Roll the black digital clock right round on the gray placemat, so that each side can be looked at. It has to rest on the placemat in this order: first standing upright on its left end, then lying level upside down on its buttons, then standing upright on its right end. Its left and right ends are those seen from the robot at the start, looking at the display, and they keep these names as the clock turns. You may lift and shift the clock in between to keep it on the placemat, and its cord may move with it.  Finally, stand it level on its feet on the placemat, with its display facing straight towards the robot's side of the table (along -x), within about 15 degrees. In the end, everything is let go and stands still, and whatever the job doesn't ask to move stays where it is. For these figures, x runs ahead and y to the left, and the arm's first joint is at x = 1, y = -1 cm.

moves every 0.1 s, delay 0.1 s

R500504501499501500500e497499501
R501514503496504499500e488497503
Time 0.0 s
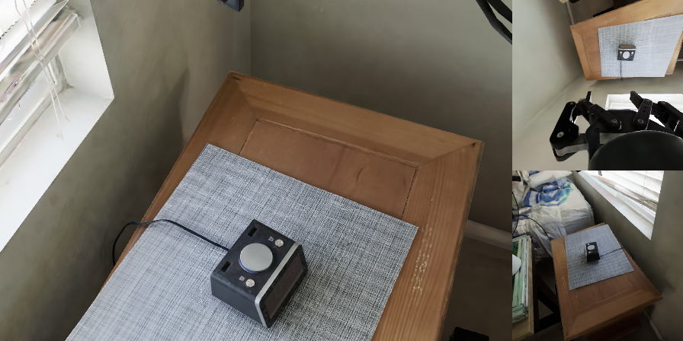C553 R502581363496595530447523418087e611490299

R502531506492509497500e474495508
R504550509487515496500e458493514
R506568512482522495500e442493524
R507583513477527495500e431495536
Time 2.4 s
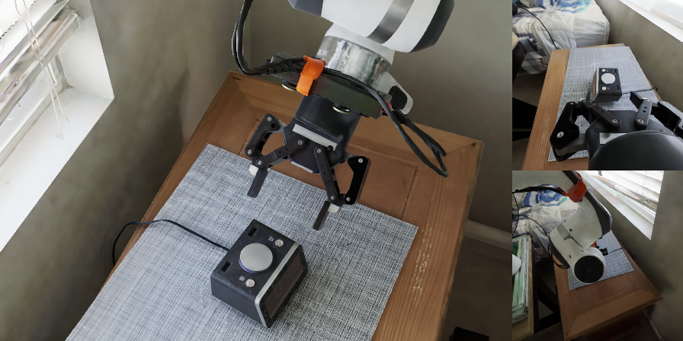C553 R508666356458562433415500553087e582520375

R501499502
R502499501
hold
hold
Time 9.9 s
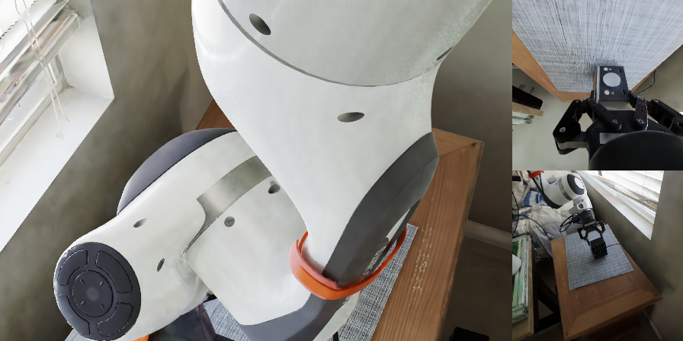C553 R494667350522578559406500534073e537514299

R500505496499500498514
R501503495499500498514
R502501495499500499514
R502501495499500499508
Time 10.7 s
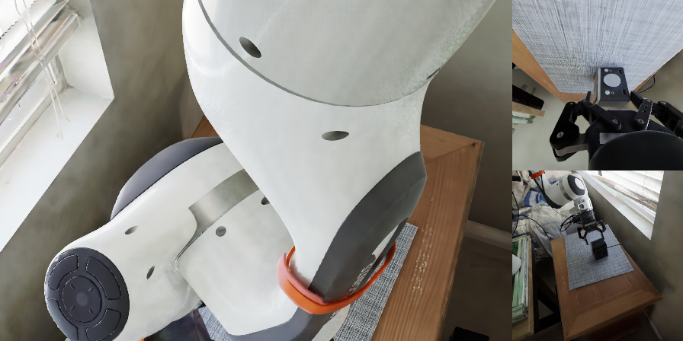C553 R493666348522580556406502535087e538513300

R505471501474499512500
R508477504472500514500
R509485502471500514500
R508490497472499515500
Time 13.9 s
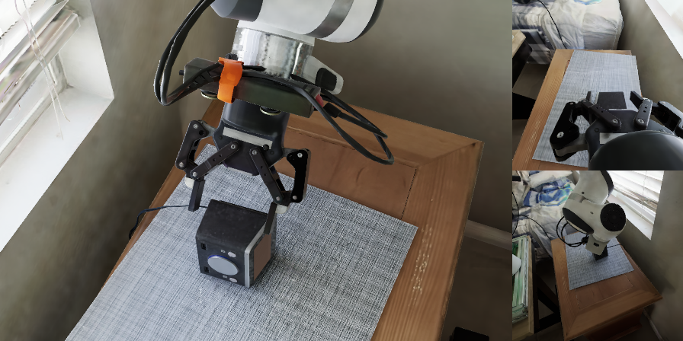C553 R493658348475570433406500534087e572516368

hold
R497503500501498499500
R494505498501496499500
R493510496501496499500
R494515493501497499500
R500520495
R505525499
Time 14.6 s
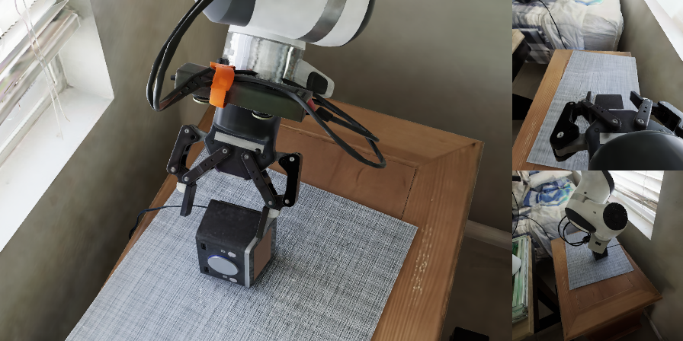C553 R491659346476569432405499533087e571517369

R508526503502498498500
R509525507502498498500
R507520507502498499500
R504514506503498499500
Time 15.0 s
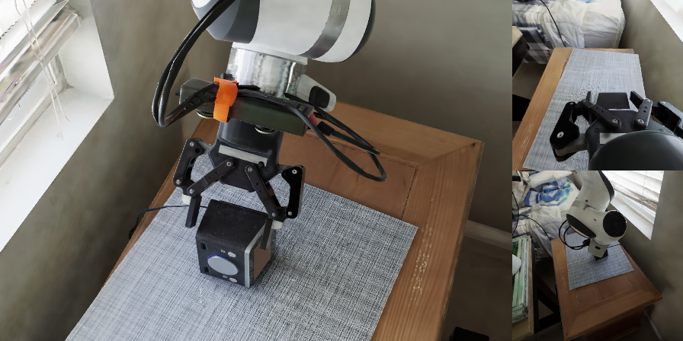C553 R492664346476569432406501533087e570521372

R503510504503498500500
R503508503503497499500
R503506502503497499460
R503505502503497499460
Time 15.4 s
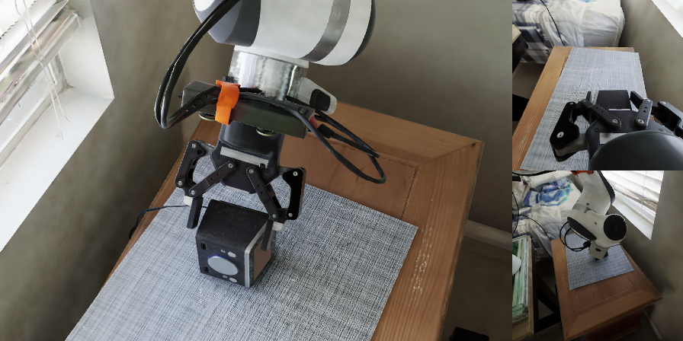C553 R492665346476569432406500533085e570522372

R502503501503498499460
R502500502502499499460
R502495500509499496460
R501490499516499493460
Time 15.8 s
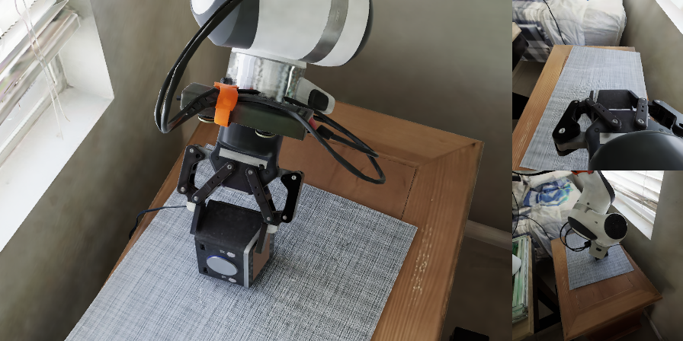C553 R492666346477570432405500532077e569521371

R501488497522499489490
R503485495526499486490
R506484494527499484490
R509484496527499484490
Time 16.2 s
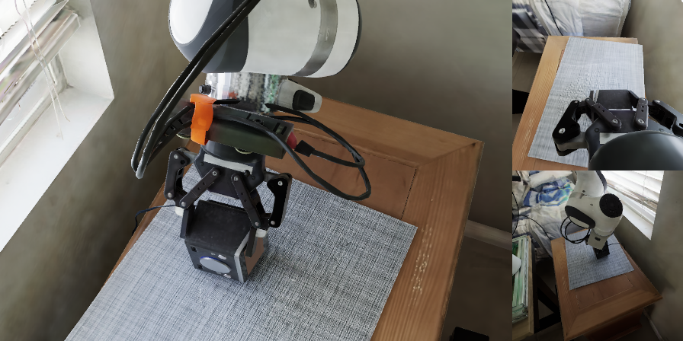C553 R489665344485584447405503531077e562515361

R511485498527499484490
R511487500527500485490
R510491501527500487490
R509493501527501488490
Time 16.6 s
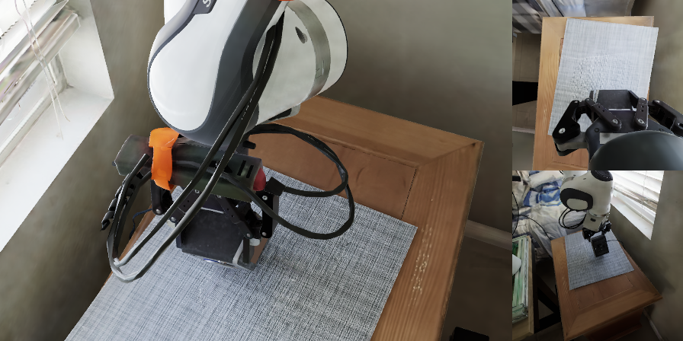C553 R489664343501596470405510530077e554508345

R508496501527501489490
R507499501527500491490
R506501501527500492490
R506504501526500494490
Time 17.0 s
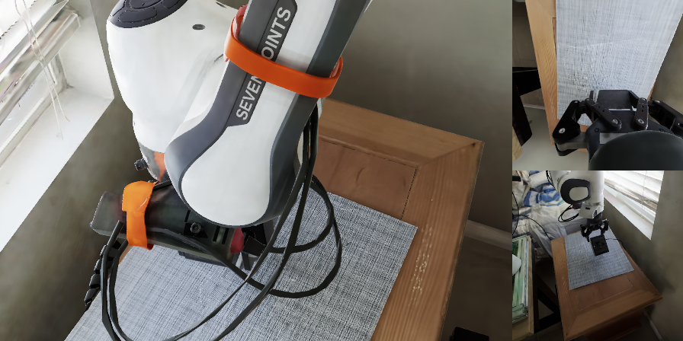C553 R491666342512599498406513531077e547507331

R505507501526500495490
R504512502526501495490
R504517504527501495490
R502520506527501495490
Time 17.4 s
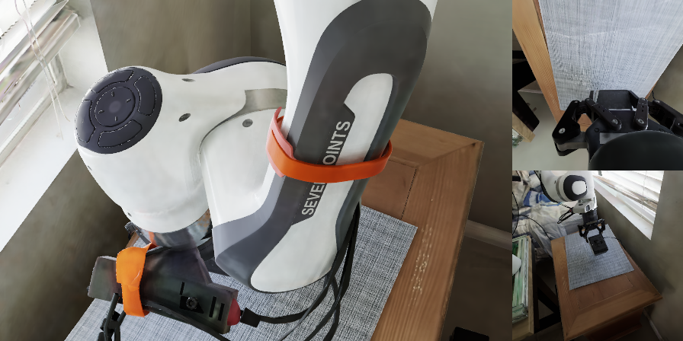C553 R492669341516597520406509532077e542509319

R501522508527501495490
R499522509526501496490
R498518510521501497490
R498515511518501498490
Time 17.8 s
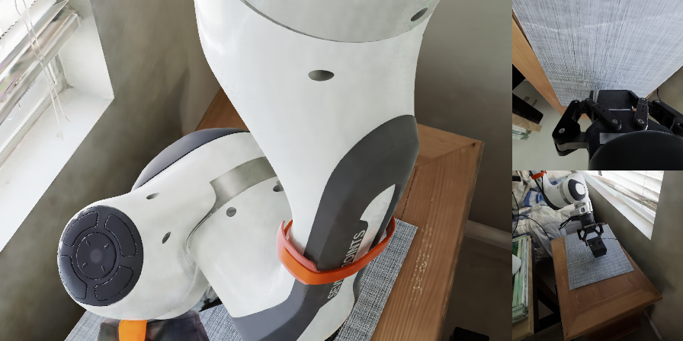C553 R493675341520588543406505533077e535515306

R498511512516501498490
R499508512514501498490e489523470
R499507510513501498490e491522469
R500505508511501498490
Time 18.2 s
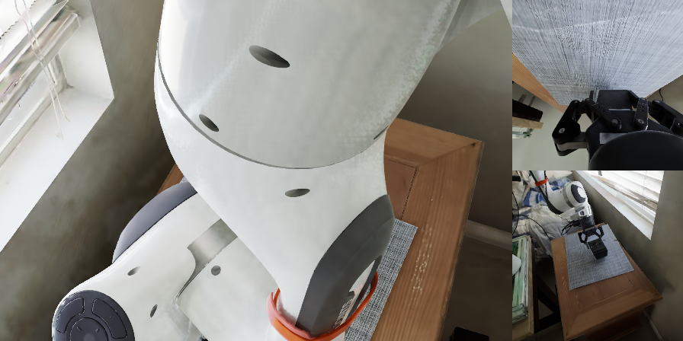C553 R492679342521581555406502534077e531522298

R502505505512501497490
R503506506512502497490
R503504506510502497490
R503502505507502498490e498515478
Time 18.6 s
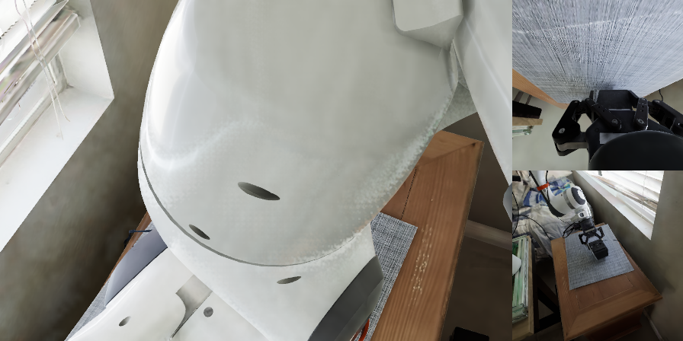C553 R492681343522574563405501533077e529528291

R503500505505503499490e500510482
R503498504503502499490
R503497503
R504497503
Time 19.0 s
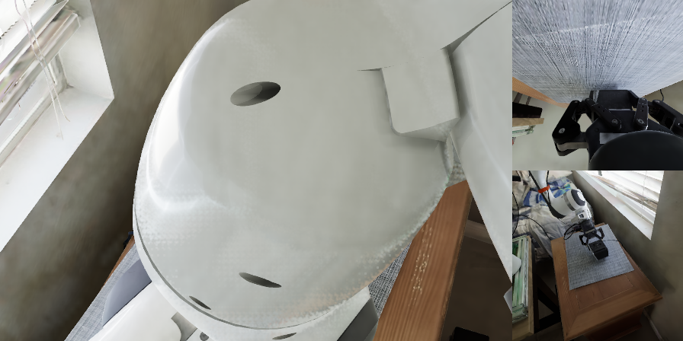C553 R491682343523571566406499534077e528531286

R504497503
R503498502
R503498500
R502499499
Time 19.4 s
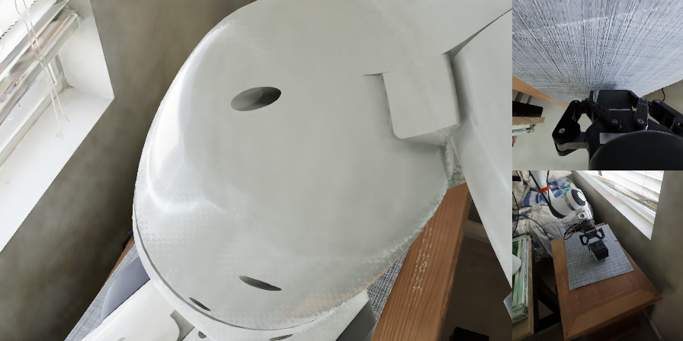C553 R492682344524571566406500535077e528531286

hold
hold
hold
hold
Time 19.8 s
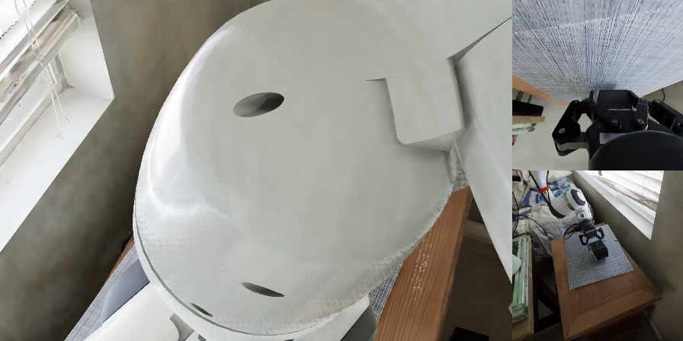C553 R492682344524571566406500534077e528531286

hold
R500506500
R500512500501500501490
R500512500e497513490
R498511499e498511490
R496508498500500502514
R496506497500499502511
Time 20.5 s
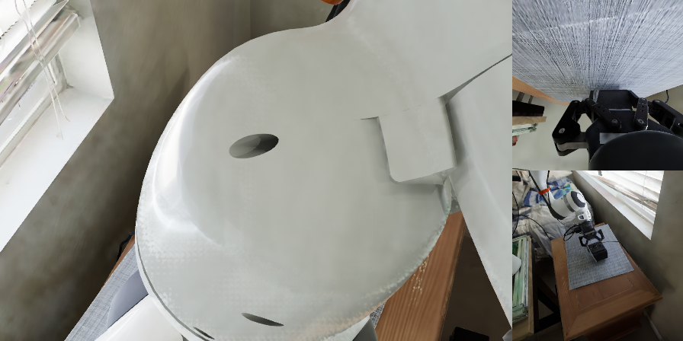C553 R494683344525570567406500535077e528533284

R496504498499499502511
R497504498499499502505e503506486
R495504489497500503500e505503486
R492504480495499503500
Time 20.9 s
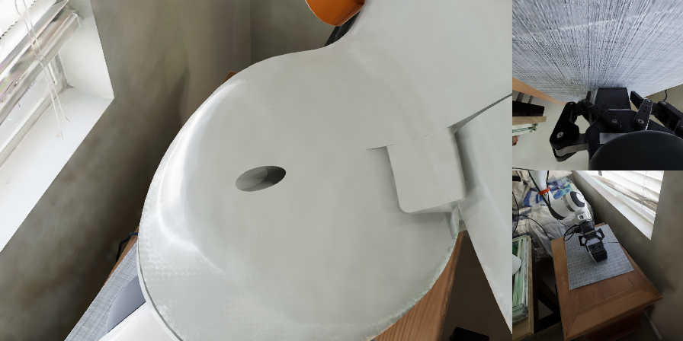C553 R493683344525569568406500535088e529533282

R489497472489499505500
R487489470484499506500
R489475476477500508500e517453531
R494464480473501509500e524439547
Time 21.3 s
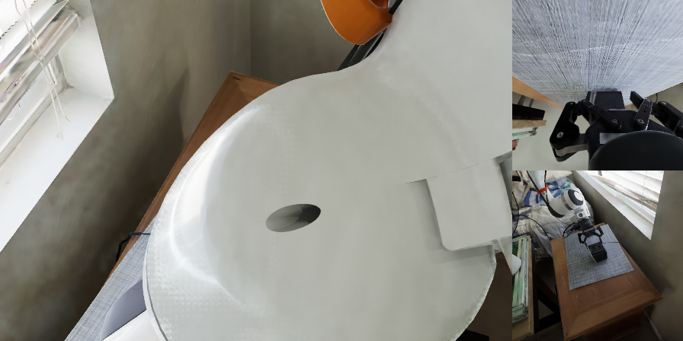C553 R489682336521576561406499534088e532529282

R500456491470501509500
R505452498469501510500
R510456506468502510500
R513461512468502511500
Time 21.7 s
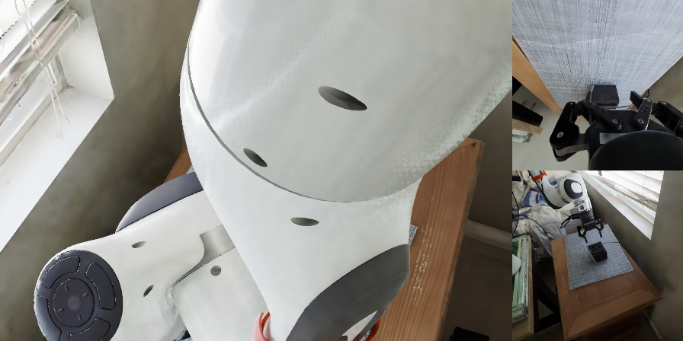C553 R488671337516591538406502535088e538515297

R514469519468501512500
R514476524470501512500
R514482529472501513500
R512486532473501514500
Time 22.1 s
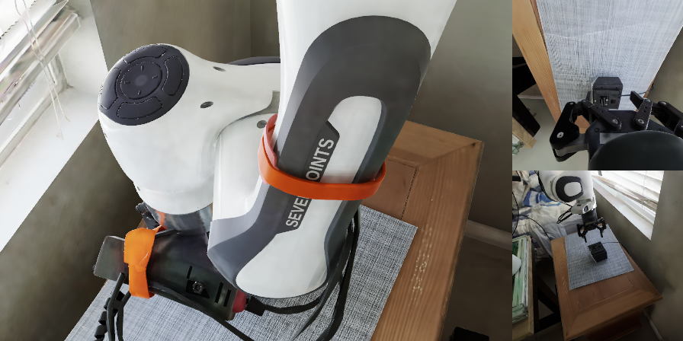C553 R493666344510599511407506536088e545506317

R510489534474500514500
R509491536475501515500
R509495537475501514500
R508499537475501514500
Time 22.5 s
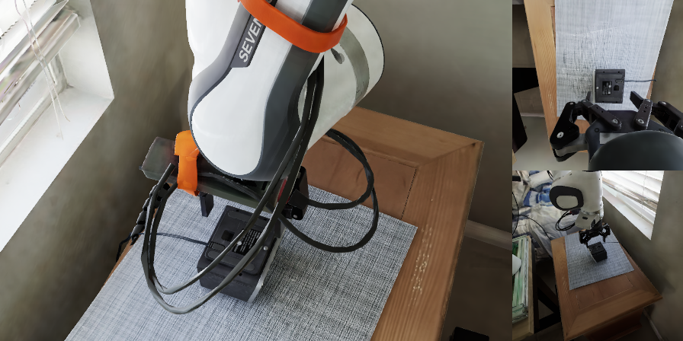C553 R500664355497598480407505536088e556505340

R503508535475501513500
R499517533475501514500
R495528525474502514500
R491534519476502513500
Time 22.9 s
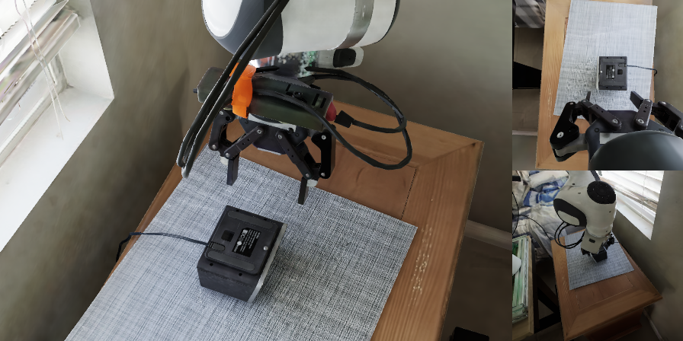C553 R505665364489590459406504534088e563508354

R488531513481503510500
R484528508484503509500
R483523504486503508500
R484519503488503507500
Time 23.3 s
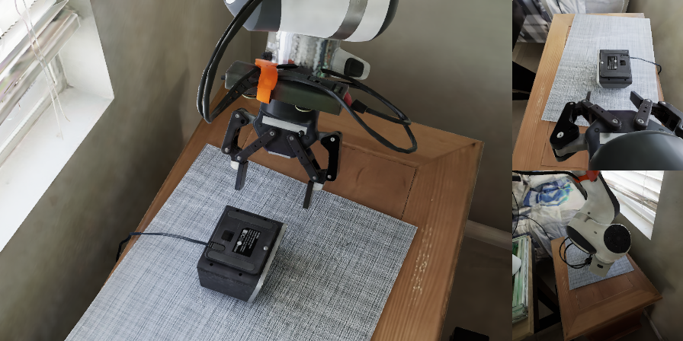C553 R506674366481579442406502534088e566520369

R486516505489503506500
R488511506492503505500
R489508507493503504500
R490507506494503504500
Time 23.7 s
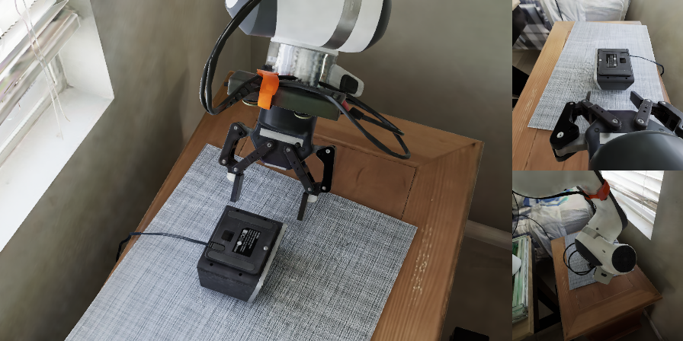C553 R504679365478572434406502534088e566529375

R491507505494503504500
R492508505494503504500
R492508505494503504500
R492505506495503503500
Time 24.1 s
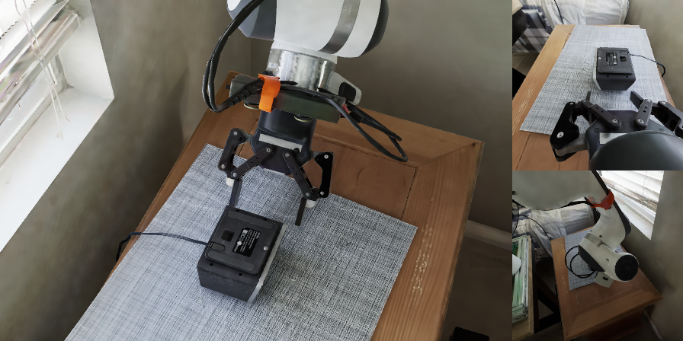C553 R504681364476568430406501533088e567533378

R492503507497503502500
R493500507498503502500
R494499507499503501500
R494498507499503501500
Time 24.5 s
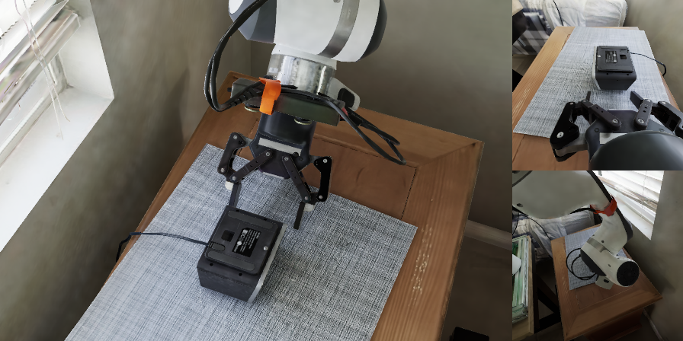C553 R503683364475565428406501533088e567536380

R494498507499503501500
R496499507
R498500504
R500500502
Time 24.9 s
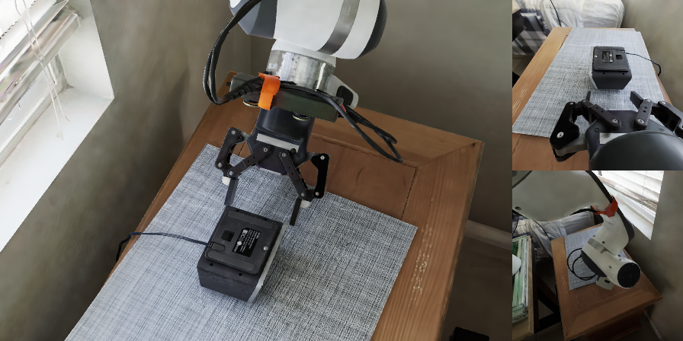C553 R502682366473564429406499535088e568536380

hold
hold
hold
hold
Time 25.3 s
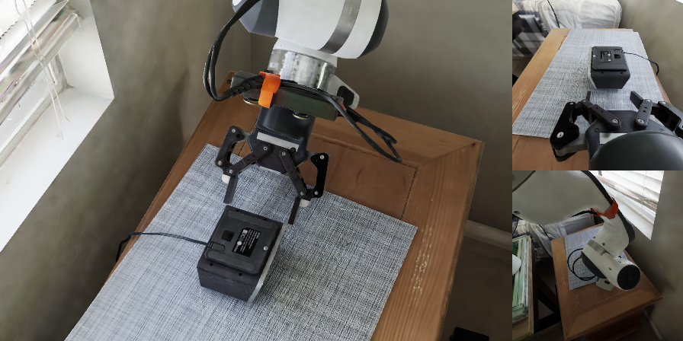C553 R501682366472564428407500537088e569537381

hold
hold
hold
hold
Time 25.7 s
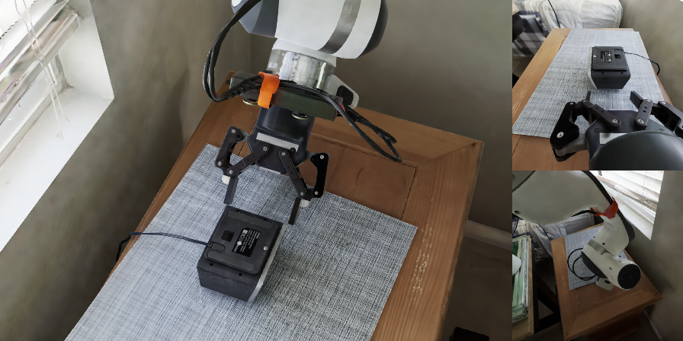C553 R501682366472564428407500536088e569537381

R500501497
R500503495
R500503493
R500504490
R499505489
R499505489
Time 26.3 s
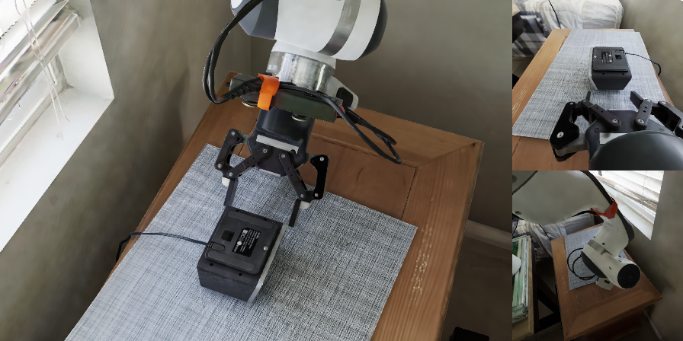C553 R501683365473564428407500536088e569537381

R499505492
R500505495
R500504497
R500504498
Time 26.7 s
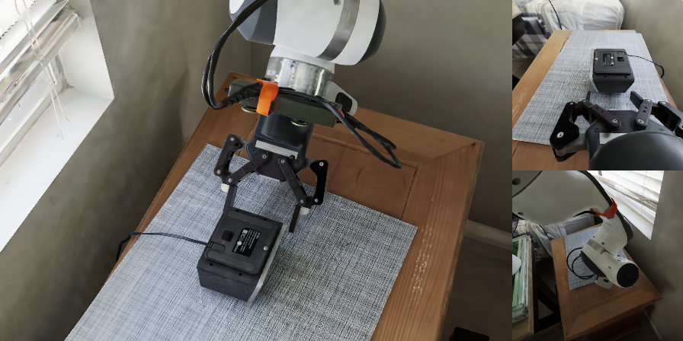C553 R501683363473563427406501535088e569538381

R500504498
R500504498
R499503498
R499501498
hold
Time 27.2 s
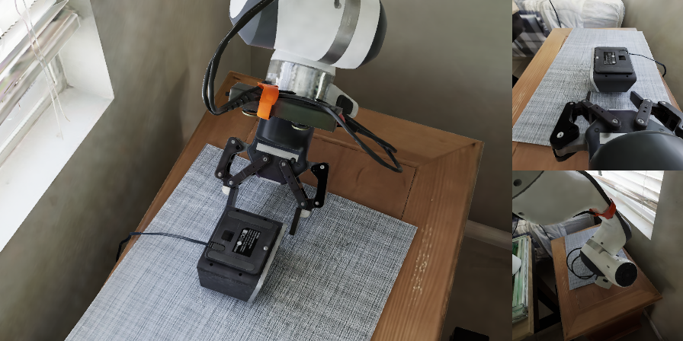C553 R502684363473564428406501535088e569538381

hold
hold
hold
hold
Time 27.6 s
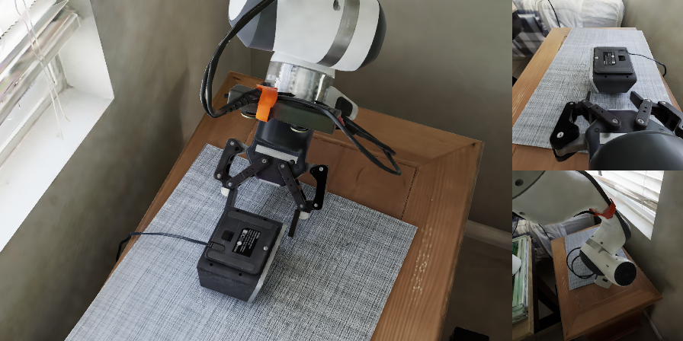C553 R501684362473564428407501536088e568538381

hold
R499499497
R497498494
R497498491
